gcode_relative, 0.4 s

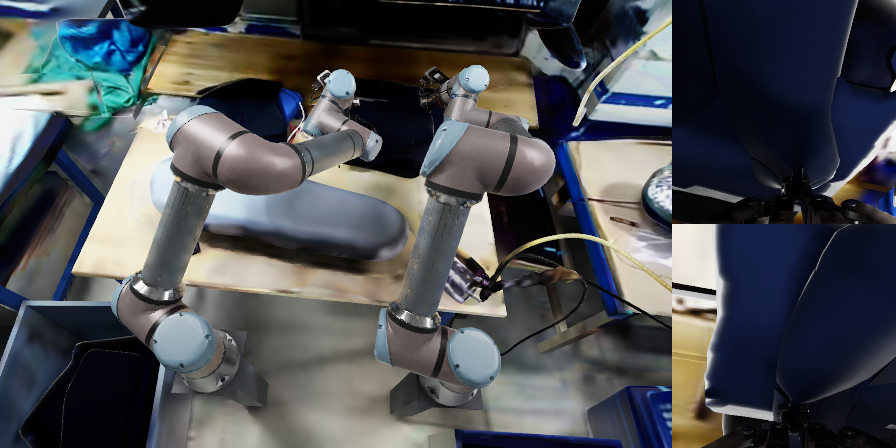R 872 -303 102, 55 19 -81, -22 97 7, 10. L 830 7 109, 59 1 -81, -13 99 -8, 9. Camera -182 -9 1041, 51 1 -86, 5 -100 2

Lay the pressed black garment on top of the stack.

T1 G91 G1 X-0.1 Y0.0 Z12.5 A0.0 B0.2 C-0.2 S48.9
T2 G91 G1 X-0.2 Y0.3 Z12.8 A0.1 B0.3 C-0.5 S48.5
